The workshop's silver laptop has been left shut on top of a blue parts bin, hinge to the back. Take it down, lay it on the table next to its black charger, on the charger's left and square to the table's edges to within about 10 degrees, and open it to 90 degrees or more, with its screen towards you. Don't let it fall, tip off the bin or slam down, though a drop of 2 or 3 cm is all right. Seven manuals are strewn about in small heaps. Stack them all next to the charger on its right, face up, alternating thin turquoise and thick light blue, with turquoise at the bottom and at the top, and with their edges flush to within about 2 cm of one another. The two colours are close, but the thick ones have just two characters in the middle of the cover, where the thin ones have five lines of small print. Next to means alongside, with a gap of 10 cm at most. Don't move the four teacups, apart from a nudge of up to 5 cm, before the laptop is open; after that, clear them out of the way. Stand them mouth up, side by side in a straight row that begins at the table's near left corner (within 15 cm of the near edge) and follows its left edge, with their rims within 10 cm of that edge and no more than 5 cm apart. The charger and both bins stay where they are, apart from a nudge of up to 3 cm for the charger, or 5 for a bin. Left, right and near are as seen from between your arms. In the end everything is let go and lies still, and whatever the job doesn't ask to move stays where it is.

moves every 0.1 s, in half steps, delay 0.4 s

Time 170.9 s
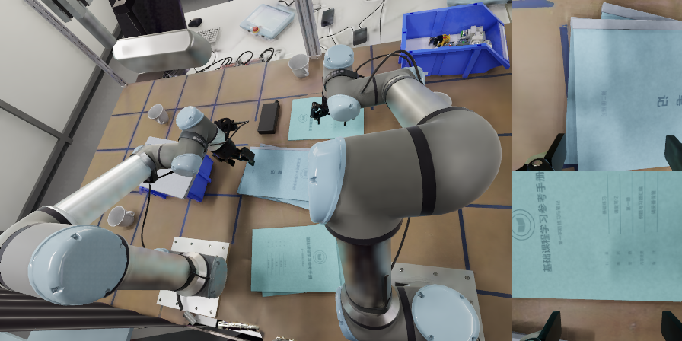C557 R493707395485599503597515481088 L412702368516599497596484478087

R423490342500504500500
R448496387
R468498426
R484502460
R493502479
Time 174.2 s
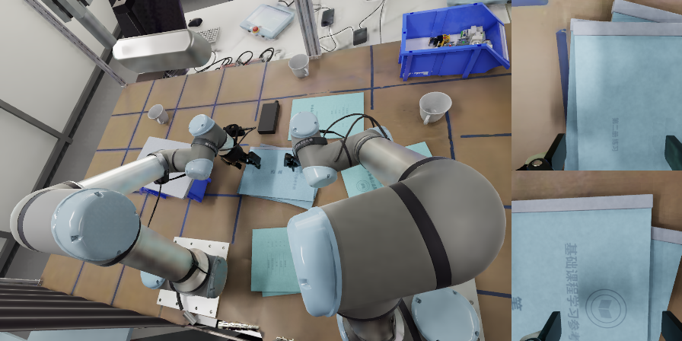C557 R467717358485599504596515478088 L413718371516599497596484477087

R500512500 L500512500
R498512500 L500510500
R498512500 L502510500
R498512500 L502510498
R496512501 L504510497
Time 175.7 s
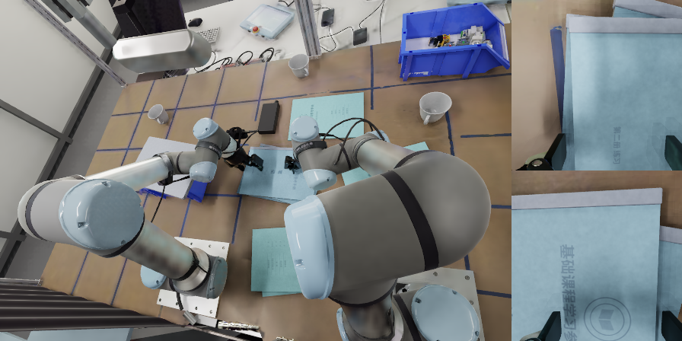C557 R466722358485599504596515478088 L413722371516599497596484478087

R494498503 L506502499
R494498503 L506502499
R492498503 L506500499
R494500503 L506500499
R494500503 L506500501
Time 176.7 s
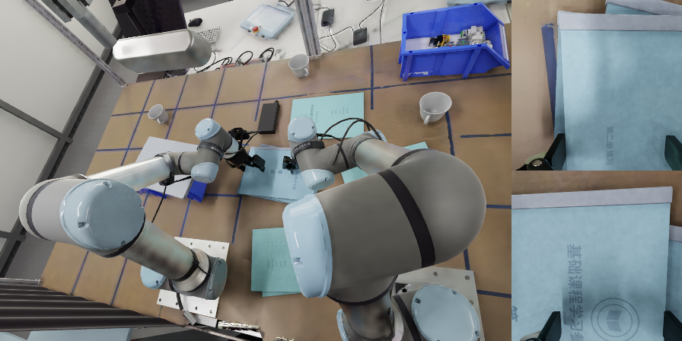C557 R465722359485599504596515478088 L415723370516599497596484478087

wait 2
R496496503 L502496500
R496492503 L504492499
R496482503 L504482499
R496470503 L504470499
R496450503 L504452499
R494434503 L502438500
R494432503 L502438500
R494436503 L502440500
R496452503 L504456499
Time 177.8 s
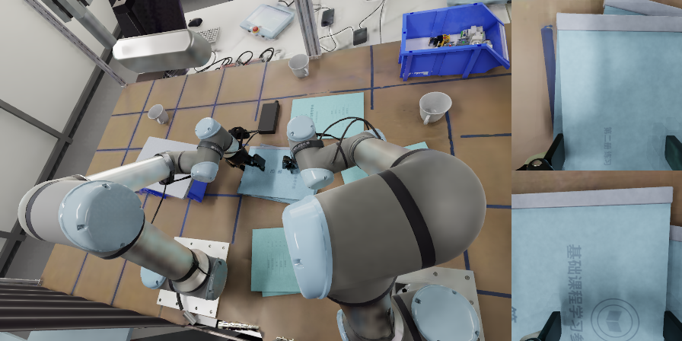C557 R465721359485599503596515477088 L415721371515599497596484478088

R496468503 L504472499
R496480503 L504484499
R496486503 L504490499
R496490503 L504494499
R496492503 L504496499
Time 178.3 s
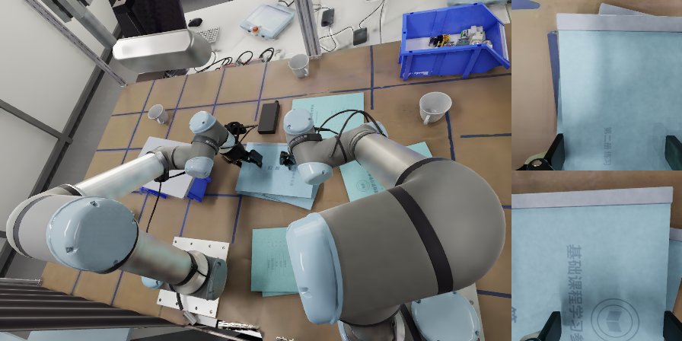C557 R465713359486599503596515477088 L415713371515599497596484478088

R496492503 L502496500
R496492503 L502496500
R504494512 L511498508
R511494520 L519498517
R514496524 L522498521
R519496531 L526500524
R523498533 L529502528
R526498536 L531502530
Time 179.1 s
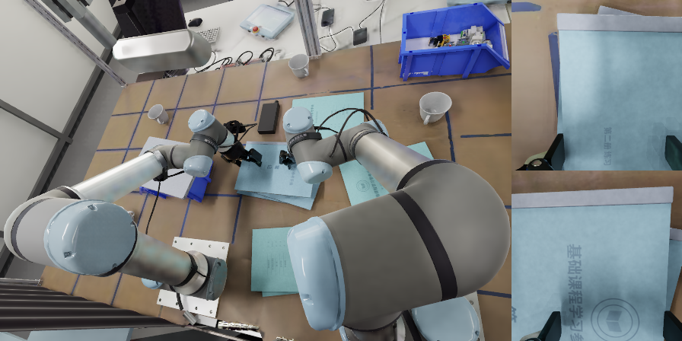C557 R465712359486599503596515477088 L416712371515599497596484478088

R526498538 L533502531
R529498540 L536502533
R529498540500498502500 L536502535
R526498536 L533502529500498500500
R526498536 L533502529
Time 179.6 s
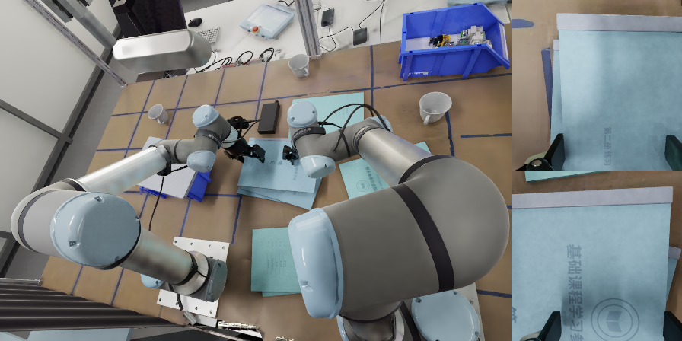C557 R468712363486599503596515477088 L419712375515599497596484478088

R526500536 L533502529
R526500538 L533502531
R526500538 L534502533
R527498540500498502500 L536502533
R529498540 L536502533
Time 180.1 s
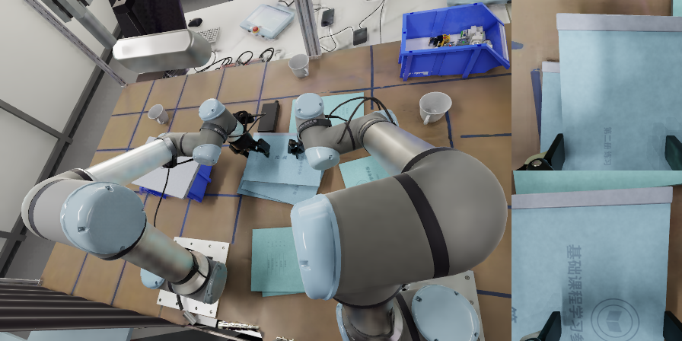C557 R473712368486599503596515478088 L424712380515599497596485478088

R529498540 L536502535
R524498535 L531502530
R524498535 L531502530498498498500
R524498535500498502500 L533502529
R526498536 L533500531
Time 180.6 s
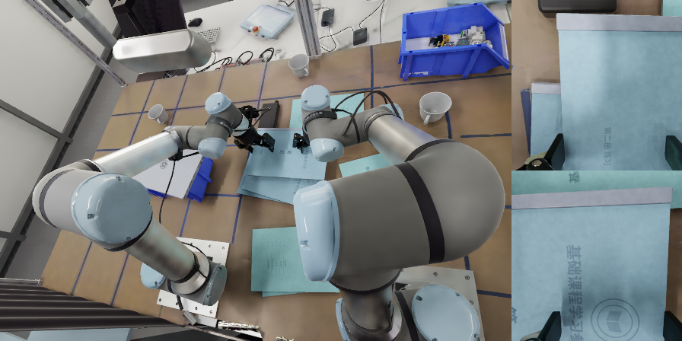C557 R478712374485599503596515478088 L428713385515599497597485479088

R528500538 L535500531
R529500540 L536500533
R529500540 L538502533
R529500540500498502500 L538502533
R524498535 L533502529
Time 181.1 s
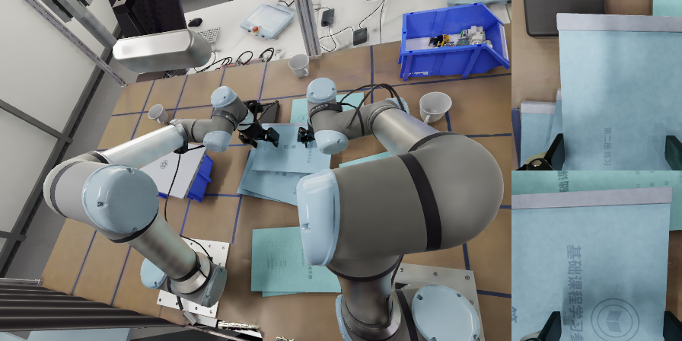C557 R482713379485599503597515479088 L432713390515599497597485480088

R524498535 L533502529
R524498535 L533502529500498500500
R526498536500498502500 L535502531
R528500538 L535502531
R528500538 L536502533
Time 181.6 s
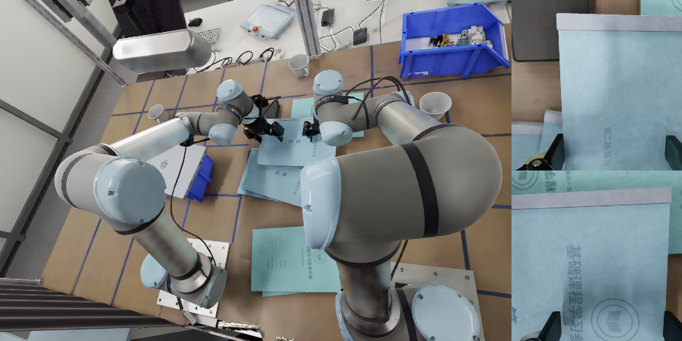C557 R487713384485599503597515479088 L437713395515599497597485480088

R529500540500496502500 L536502533
R529500540 L538500533
R524498535 L533500529
R524498535 L533500529
R524498535 L533500529
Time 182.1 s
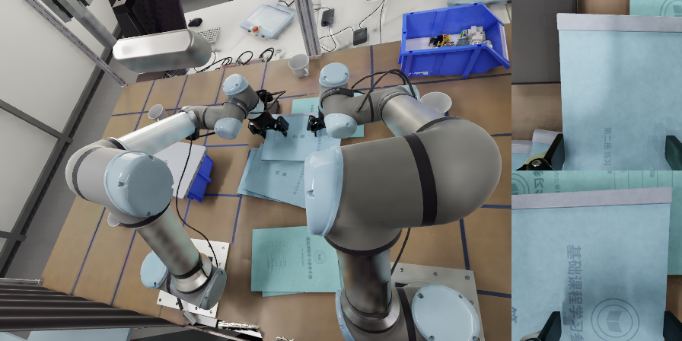C557 R491713390485599503597515480088 L442714400515599497597485481088

R524498537 L533502531
R526500538 L535502531500498498500
R526500538 L536502533
R528500538 L538502533
R529500540 L538502533
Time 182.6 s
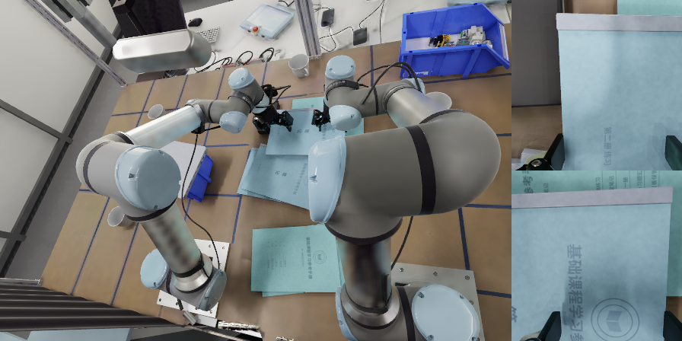C557 R496714395485599502597515481088 L446714405515599497597485481088

R524498535 L533500529
R524498535500498500500 L533500529
R524498535 L535500529
R526500536 L535502529
R528500538 L537502531
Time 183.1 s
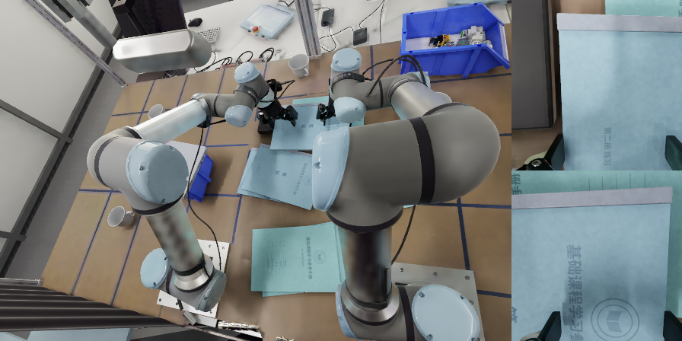C557 R500714400485599502597515481088 L451714410515599497597485482088

R528500538500498502500 L537502531
R528500538 L539502532500498498500
R529500540 L539502532
R523500533 L533502527
R523500533502498502500 L533502527
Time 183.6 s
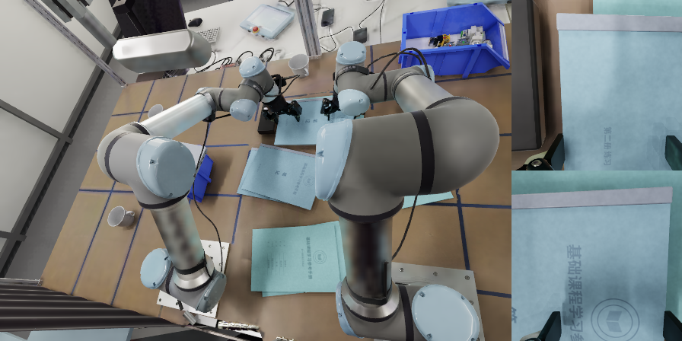C557 R505714406485599502597515482088 L455715415515599497597485482088

R523502533 L533504527
R523504533 L533504527
R523504533 L533506527
R521504531 L532506525
R516502526500498502500 L527504520
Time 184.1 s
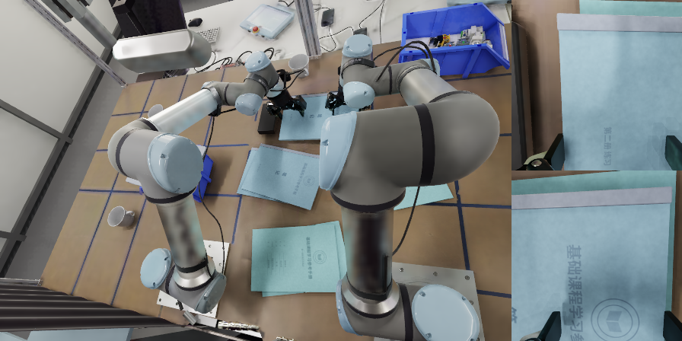C557 R509715411485599502597515482088 L459715420515599497597485483088

R511508520 L523510515
R506512515 L518514509
R504514512 L515516506
R501516508 L510518502
R499516506 L510518502
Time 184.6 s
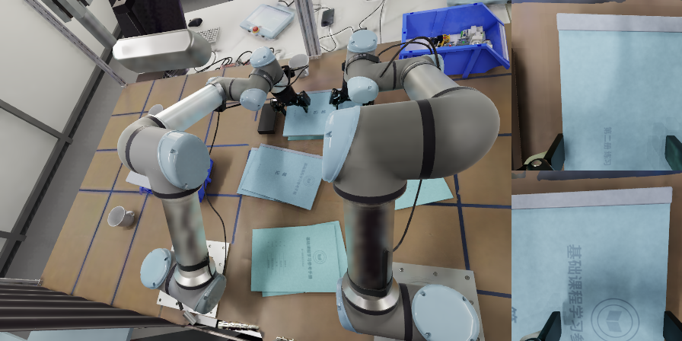C557 R513716415485599503597515483088 L463716424515599497597485483088

R497516505 L508518501
R497514505 L508516499
R496514503 L506514499
R496514501 L506514497
R494514501 L506514497
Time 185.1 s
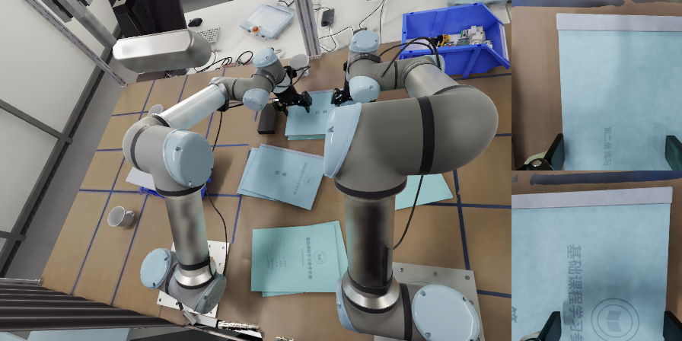C557 R515718417485599502597515483088 L464719425515599497597485483088

R494514501 L505514495
R494512501 L505512495
R494510501 L505512495
R494508499 L506510497
R494508499 L506510497
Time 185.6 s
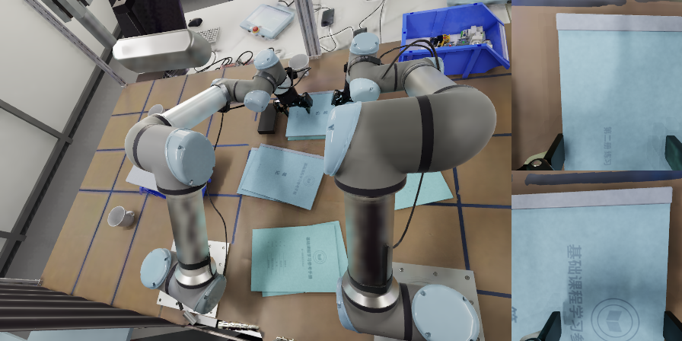C557 R515720417485599503597515483088 L465721426515599498597485483088

R494508499 L506510497
R494508499 L506510497
R494508501 L505508495
R494508501 L505508495
R494508501 L505508495
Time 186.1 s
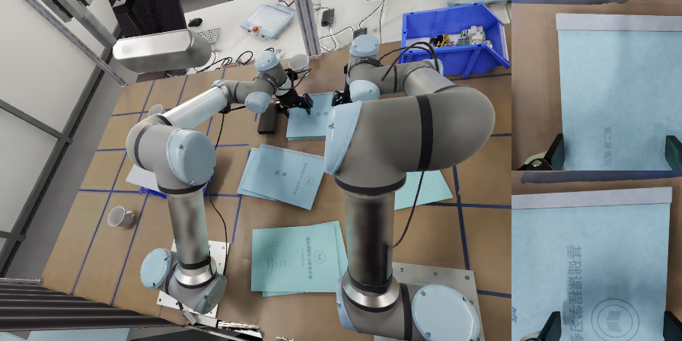C557 R515722417485599503597515483088 L465722426515599497597485483088

R494506499 L505508495
R494506499 L506508497
R494506499 L506508497
R494506499 L506508497
R494504501 L506506497
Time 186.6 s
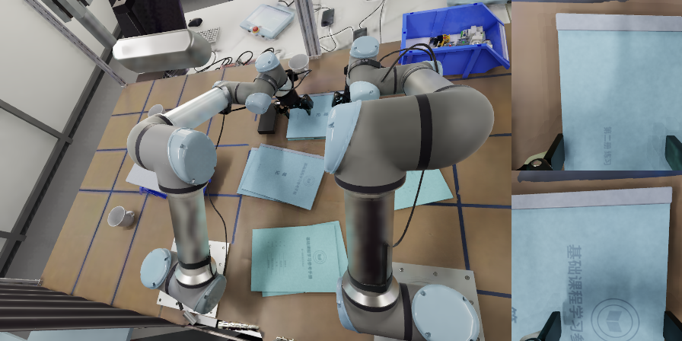C557 R515723417485599503597515483088 L465724426515599498597485483088

R494502501 L506504497
R494502501 L505502495
R494500501 L505502495
R494500501 L505502495
R494500501 L505500495
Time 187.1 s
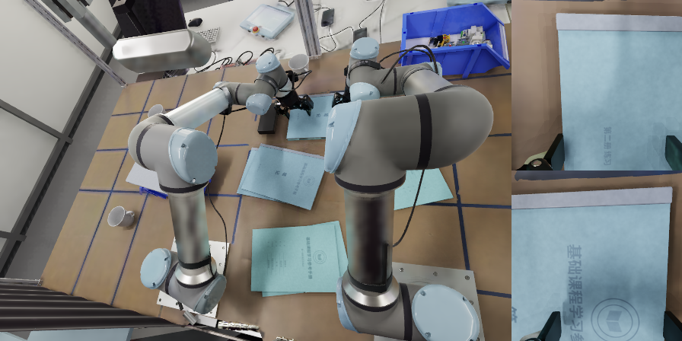C557 R515724417485599503597515483088 L465725426515599497597485483088

R494498501 L506500497
R494498501 L506500497
R498498500 L504500497
R500498500 L500500498
R506498499 L494500499
R510498498 L490500500
R516496498 L484498501
R520494497 L480496503
R518472497 L480472503
R514450498 L484452502
R510408498 L488410502
R506372499 L492374501
R504364501 L494366503
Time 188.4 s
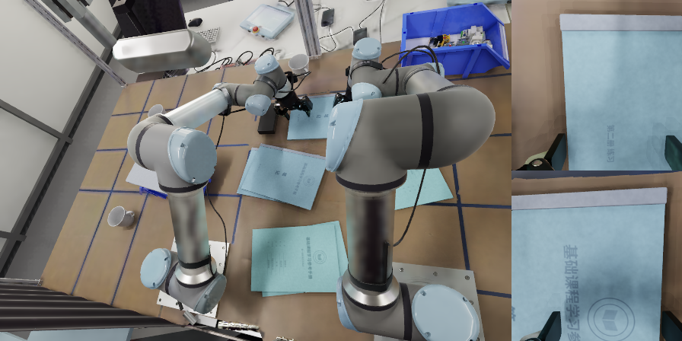C557 R516725417485599502597516483088 L464725426516599497597484483087

R504370501 L496370503
R502404502 L496404503
R502436500 L496436503
R502462500 L496464503
R502478500 L496480501
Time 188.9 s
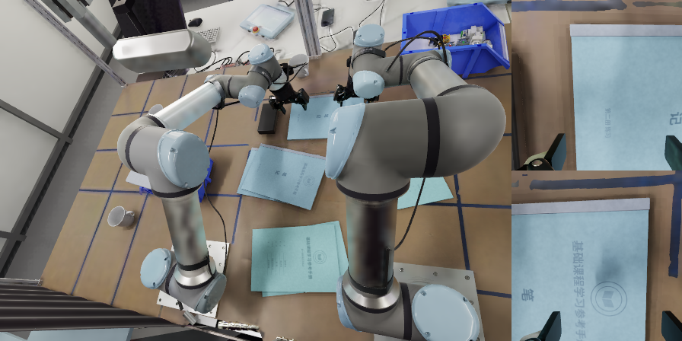C557 R517712416484599502597516483088 L462712426516599497597484483087

R502486502 L496490501
R502490502
R502492502
R502496502 L500506500
L500508500
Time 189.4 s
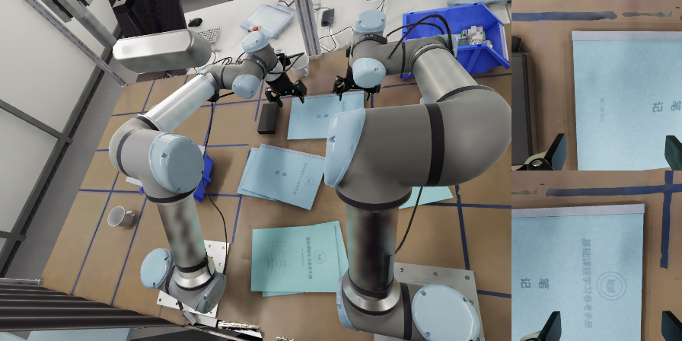C557 R517703416484599502597516483088 L462703426516599497597484483087

L502508500
L502508500
L502506500
L502506498
hold
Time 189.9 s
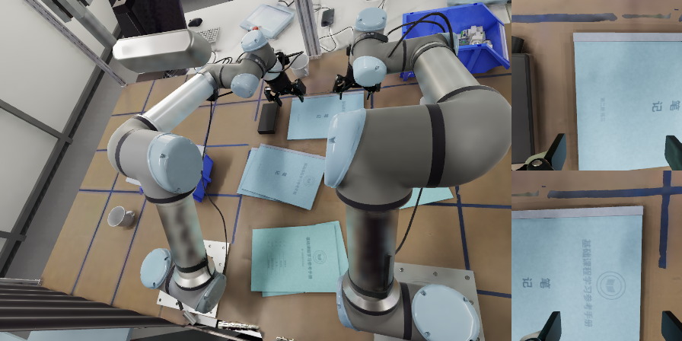C557 R518702416484599503597516483088 L462702426516599497597484483087

hold
hold
R511500492500498500500
R542498469500496498500
R585496434500490498500
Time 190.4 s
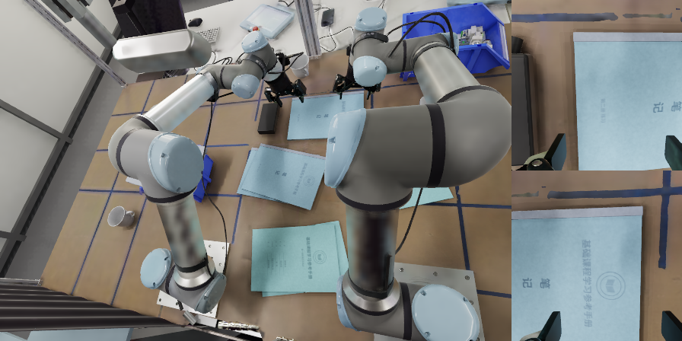C557 R518702416484599503597516483088 L462703426516599497597484483087

R631492390500486498500
R668492344500480498500
R689496298500476498500
R650498331500480498500
R644504305500478498500
R630512285498476500500
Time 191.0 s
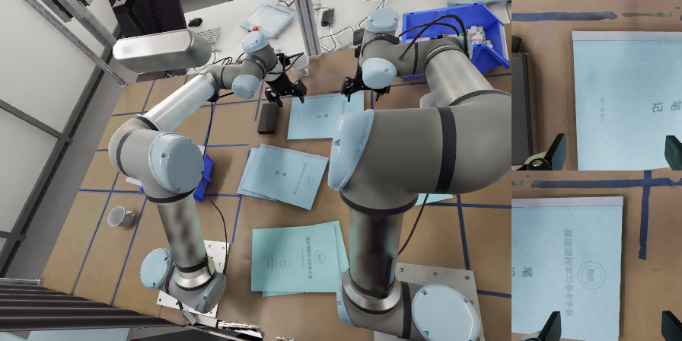C557 R526701410485599502598515487088 L462703426516599497597484483087

R622520260498474500500
R589518306498478500500
R571526307500478500500
R551528320500480502500
R536530332500482502500
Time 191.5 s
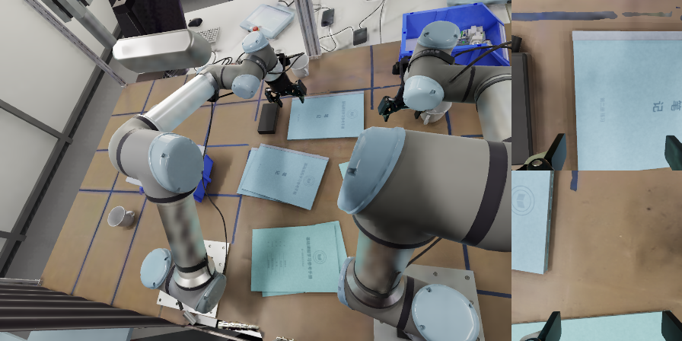C557 R551701382485599500599515498088 L462703426516599497597484483087

R523526365500486502500
R514518407500490502500
R505512444500494500500
R504506471
R502504486
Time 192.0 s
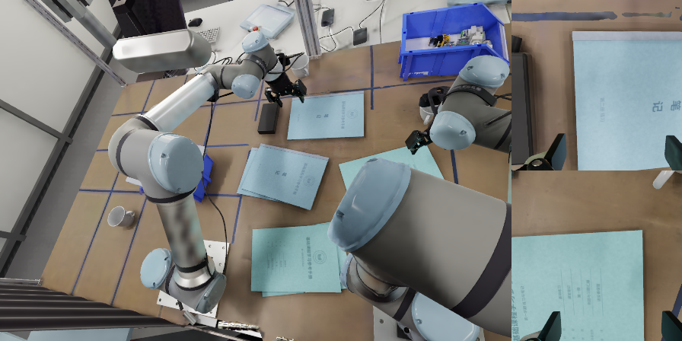C557 R562705353485599498598515509088 L462703426516599497597484483087

R501502494
R499500496
hold
hold
L509500491500498500500
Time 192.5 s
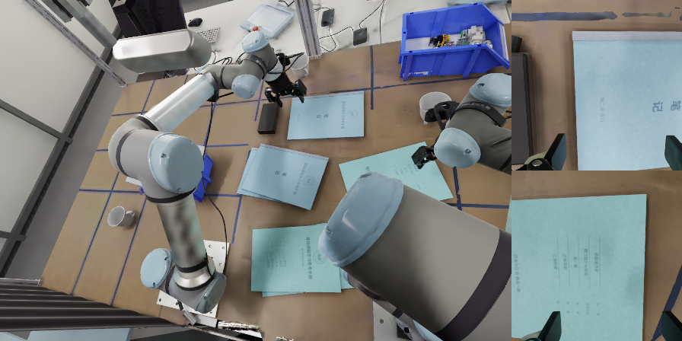C557 R563707344485599498598516513088 L462703426516599497597484483087

L537502462500494502500
L576506417500490502500
L622510359500484502500
L655512303500480502500
L629510332500484502500
L640512294500480502500
L642514259500478502500
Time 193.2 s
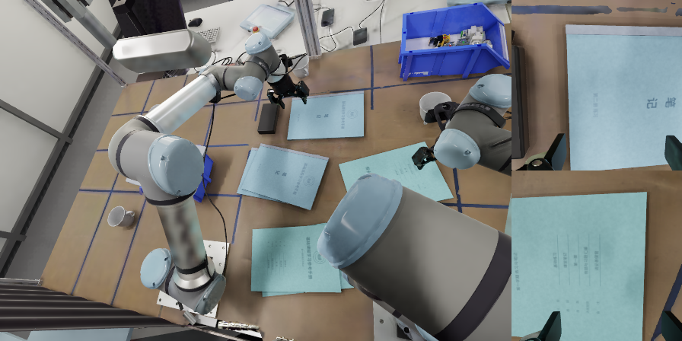C557 R563707343485599498598515513088 L466703422515599498598485485087

L612512300500482502500
L615514267500478500500
L606514248500478500500
L581512295500482498500
L573512282500480498500
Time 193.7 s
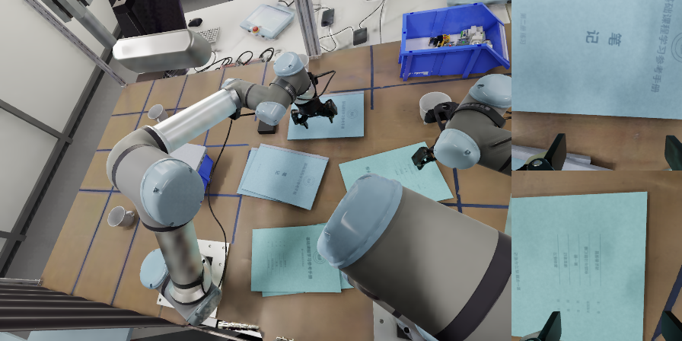C557 R563707343485599498598515513088 L487705393514599499599486495087

L560512286500482498500
L547510298500482498500
L535508335500486498500
L520506385500490498500
L511504431500494498500
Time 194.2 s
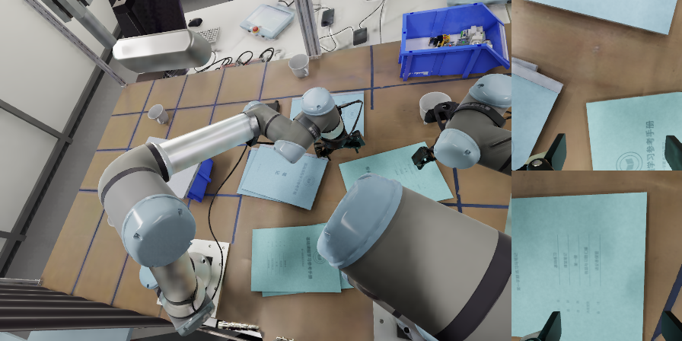C557 R563707343485599498598515513088 L502706360515599501599485506087

L506502463
L503502481
L502500490
L501500494
hold
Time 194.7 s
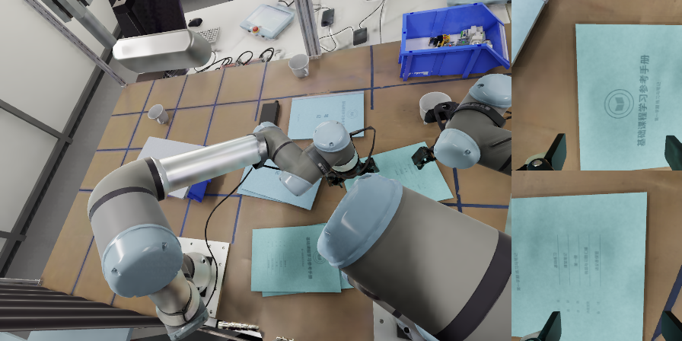C557 R563707343485599498598515513088 L507708338516599502598484512087

hold
hold
hold
hold
R501512504 L501512506
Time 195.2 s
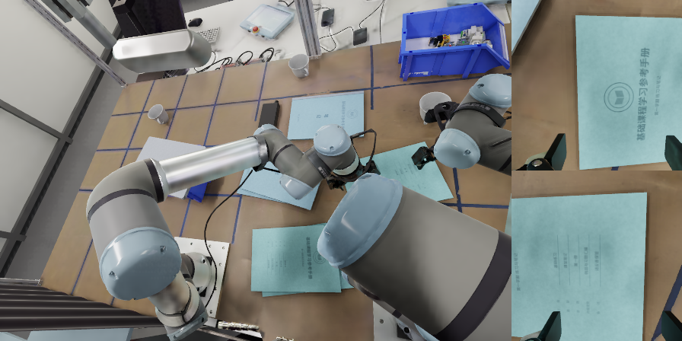C557 R563707343485599498598515513088 L507708336516599502598484513087

R501522508 L500522510
R502534512 L500534514
R500536512 L500540514
R500540512 L501544516
R500542512 L501546516
R500546512 L501548516
R500548512 L501550518
R500548512 L501550518
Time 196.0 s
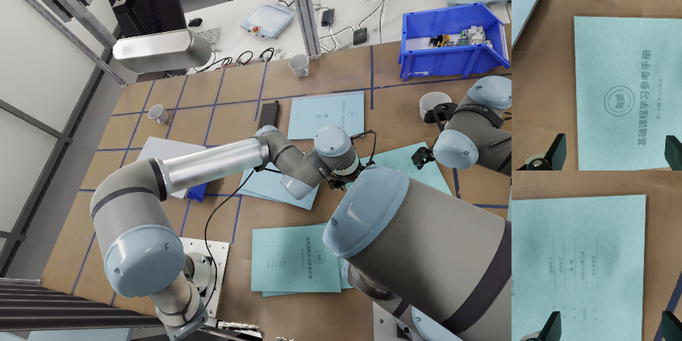C557 R563710345485599498598515513088 L507710337516599502598484513087

R500546512 L501550516
R500544510 L500548514
R499540506 L500544510
R499534504 L499538506
R498530502 L499534504
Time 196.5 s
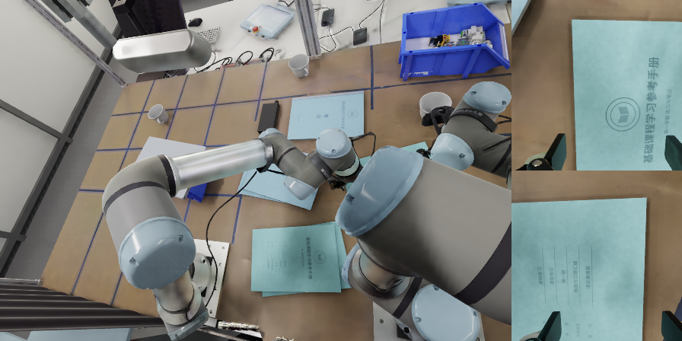C557 R564717347485599498598515513088 L508717339516599502598484513087

R498528500 L498530502
R498524500 L498528502
R498522498 L498524502
R496518499 L498522502
R494514499 L498518502
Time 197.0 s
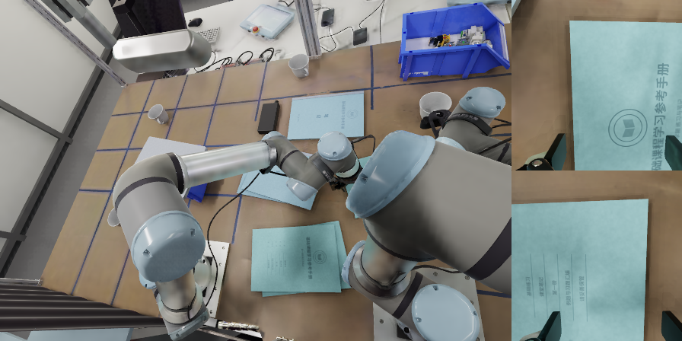C557 R564722348485599498598515513088 L508723341516599502598484513087

R491512497 L498516502
R491510497 L498514502
R491510497 L498514500
R491510497 L498512500
R491508497 L498512500
